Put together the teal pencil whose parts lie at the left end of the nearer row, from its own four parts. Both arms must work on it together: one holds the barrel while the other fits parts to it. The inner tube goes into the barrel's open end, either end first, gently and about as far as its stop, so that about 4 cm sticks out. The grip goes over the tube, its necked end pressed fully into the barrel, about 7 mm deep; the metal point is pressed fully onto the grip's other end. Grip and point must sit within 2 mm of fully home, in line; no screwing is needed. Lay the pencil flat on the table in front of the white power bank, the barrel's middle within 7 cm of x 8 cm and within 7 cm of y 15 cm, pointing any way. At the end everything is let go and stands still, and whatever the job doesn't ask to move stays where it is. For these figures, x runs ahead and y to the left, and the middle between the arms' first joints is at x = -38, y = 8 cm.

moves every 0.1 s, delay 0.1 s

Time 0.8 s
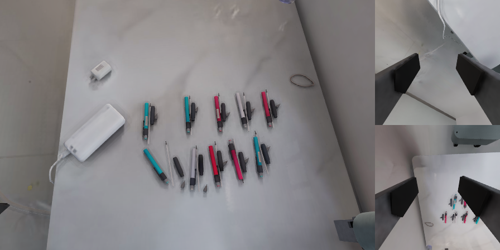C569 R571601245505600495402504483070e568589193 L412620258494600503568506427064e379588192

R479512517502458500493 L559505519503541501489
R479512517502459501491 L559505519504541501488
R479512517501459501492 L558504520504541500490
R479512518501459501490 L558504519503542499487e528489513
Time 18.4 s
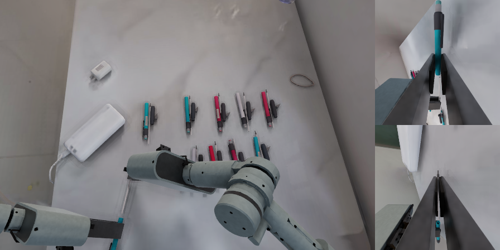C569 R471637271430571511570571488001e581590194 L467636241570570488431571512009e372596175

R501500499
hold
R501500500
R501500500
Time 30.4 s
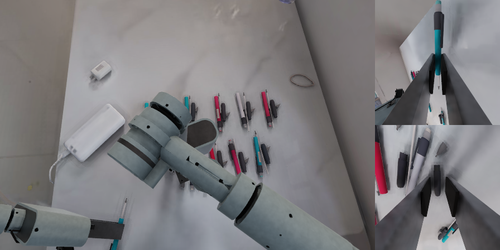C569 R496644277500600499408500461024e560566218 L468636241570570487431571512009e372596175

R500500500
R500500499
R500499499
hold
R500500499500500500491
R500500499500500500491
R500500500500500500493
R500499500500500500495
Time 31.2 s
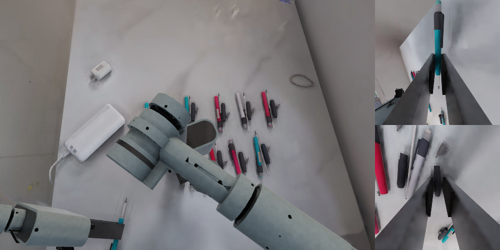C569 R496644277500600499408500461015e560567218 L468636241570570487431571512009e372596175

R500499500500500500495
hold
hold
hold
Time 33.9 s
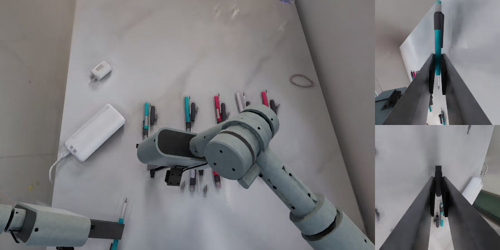C569 R482638276446584500416446501009e574583204 L468636241570570487431571512009e372596175

R484502498501509512491e506516479
R485502497501508510491e506513482
R487503498501506508491
R489502499500504505491
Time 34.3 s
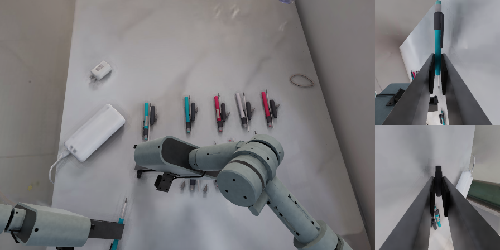C569 R475638276433573509427432511009e575589196 L468636241570570487431571512009e372596175

R491501499500502502491
R491500501
R492500501e502496506
R495499498e506497505
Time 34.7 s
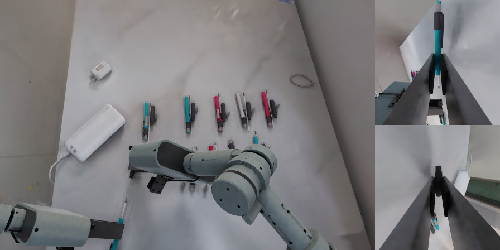C569 R471639276430571512430430513009e574590194 L468636241570570487431571512009e372596175

R498500496
R499500492
R500499488
R501499489
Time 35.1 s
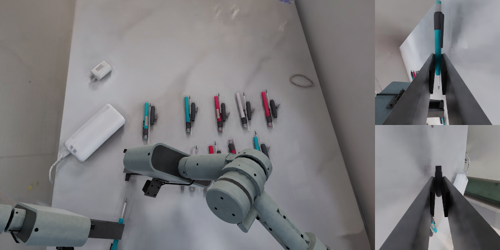C569 R469638274430571512430429513009e575590194 L468636241570570487431571512009e372596175

R502500490
R502500493e509501498
R501500494e509500500
R501500497
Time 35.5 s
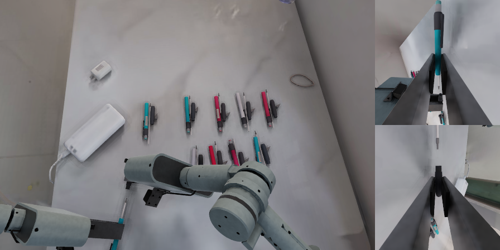C569 R470638269431571511430430513009e577592191 L468636241570570487431571512009e372596175

R500500498
hold
hold
hold
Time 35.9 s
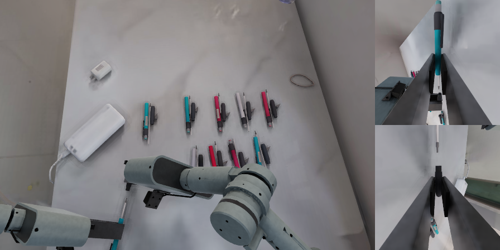C569 R470638269431571512430430513009e578592191 L468636241570570487431571512009e372596175

hold
R500501498
R500501497
R500501496
R500502496
R500501496
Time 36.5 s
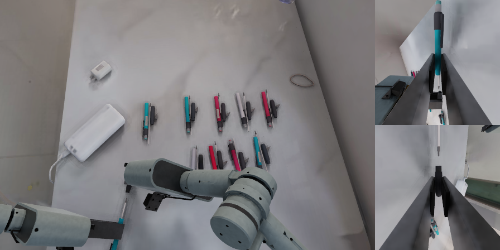C569 R470638268431571512430430513009e579593190 L468636241570570487431571512009e372596175

R500499497
R500499497
R500499497
R500499498
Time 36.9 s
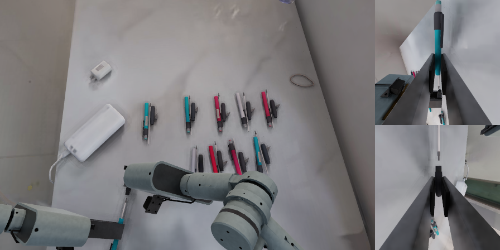C569 R470638267430571512430429513009e579593189 L468636241570570487431571512009e372596175

R500500498
R500500499
R500499499e505499503
Re505499503
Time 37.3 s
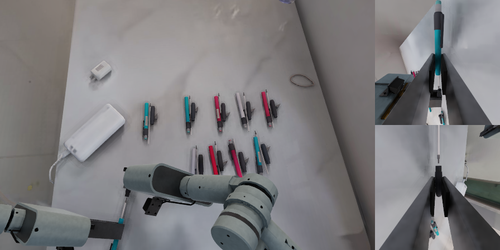C569 R470638265431571512430430513009e579593189 L468636241570570487431571512009e372596175

hold
hold
hold
R501500503
R501500506
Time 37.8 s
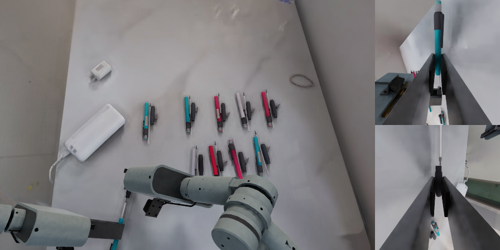C569 R470638265431571511430430513009e580593190 L468636241570570487431571512009e372596175

R500500507
R500501507
R499500503
R497500499
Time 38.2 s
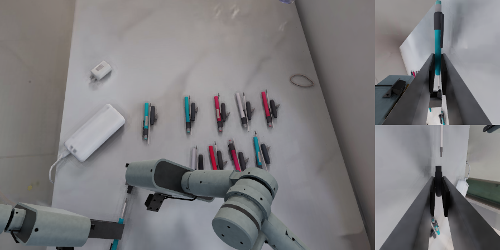C569 R471638268431571511430430513009e580592191 L468636241570570487431571512009e372596175

R497501498
R497501498
R499499498
R501499497
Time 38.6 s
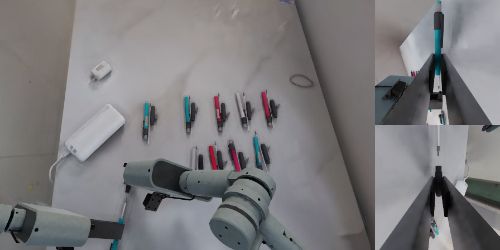C569 R470638268431571512430430513009e580592191 L468636241570570487431571512009e372596175

R502500497
R501499497
R501499498
R501499498
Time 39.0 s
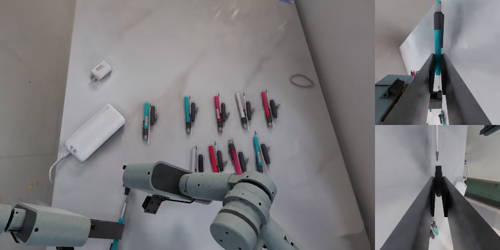C569 R470637267430571512430429513009e580593190 L468636241570570487431571512009e372596175

hold
hold
hold
hold
hold
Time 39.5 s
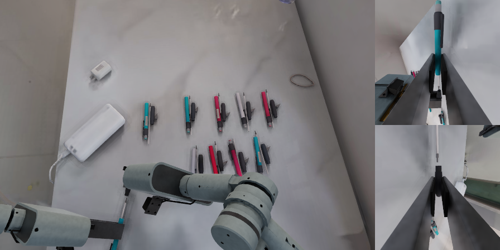C569 R470637266430571512430429513009e580593190 L468636241570570487431571512009e372596175

hold
hold
hold
hold
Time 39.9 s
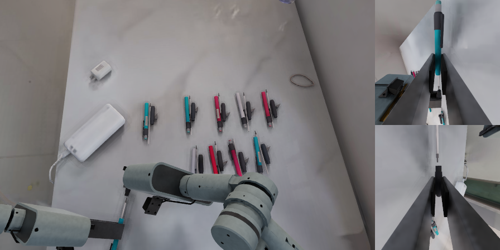C569 R470637266430571512430429513008e580593190 L468636241570570487431571512009e372596175

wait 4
R501500499
R501500497
R501500497
R501500497
R500500498
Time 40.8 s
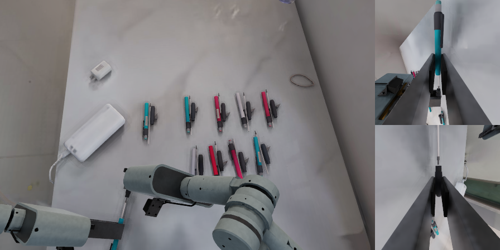C569 R470637265430571512430429513008e581593189 L468636241570570487431571512009e372596175

R499500498
R500499497
R500499497
hold
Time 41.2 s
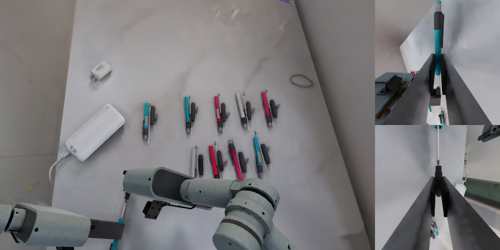C569 R470637264430571512430429513008e581594189 L468636241570570487431571512009e372596175

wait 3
R500500500
R499500499
hold
R500500498
R500501498
R499502498
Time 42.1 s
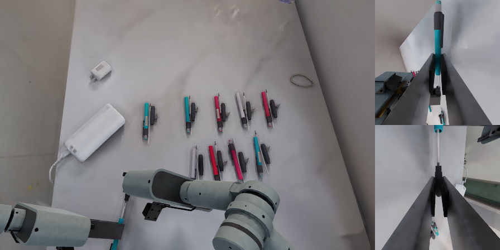C569 R470637263430571512430429513008e581594188 L468636241570570487431571512009e372596175

R499501499
R500501499
R500501498
R499501498
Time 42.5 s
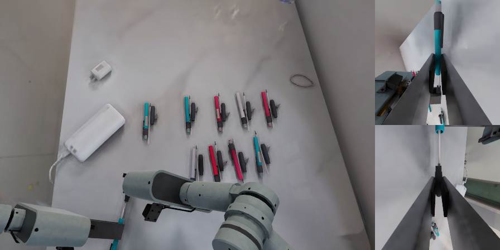C569 R470637263430571512430429513008e581594188 L468636241570570487431571512009e372596175

R499501498
R499500498
hold
hold
